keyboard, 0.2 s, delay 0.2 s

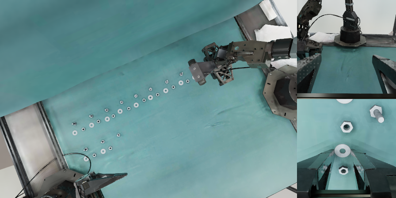R 252 748 198, 0 100 1, -43 -1 90, 19. L -45 453 -161, 89 -3 45, 45 0 -89, 62. Camera 760, 0 99 11, 100 0 0

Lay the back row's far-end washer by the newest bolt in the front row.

R> a3 r17 s3 x19
